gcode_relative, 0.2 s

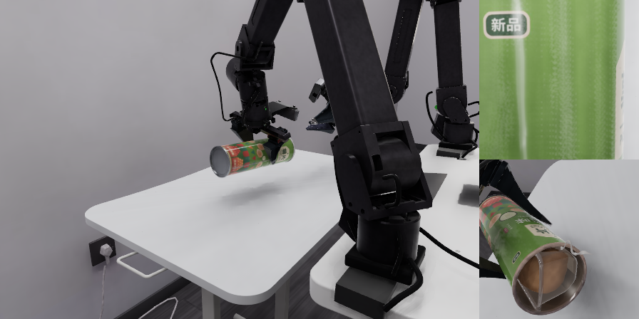R 300 -134 143, 49 82 -28, 52 -54 -67, 23. L 349 24 95, 7 -34 -94, -96 22 -15, 69. Camera -77 667 326, 58 -76 -30, -80 -60 0

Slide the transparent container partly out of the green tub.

T1 G91 G1 X3.4 Y12.2 Z-13.6 A3.5 B3.2 C4.9 S22.3
T2 G91 G1 X0.0 Y-0.2 Z-0.5 A0.0 B0.0 C0.0 S56.6
